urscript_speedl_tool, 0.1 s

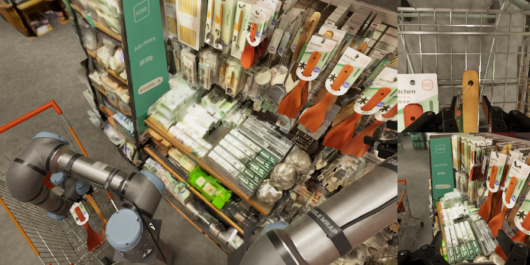R 445 468 315, -44 53 72, 86 1 51, 88. L -691 1434 447, 13 99 -4, 73 -7 68, 43. Camera 1884, 1 84 55, 100 -1 0

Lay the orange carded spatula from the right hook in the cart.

speedl(in_tool([0.000, 0.000, 0.000, 0.00, 0.00, 0.00]), a=5) # right
rq_move(0) # right
speedl(in_tool([-0.001, -0.025, -0.321, 0.04, 0.09, 0.01]), a=5) # left
rq_move(128) # left
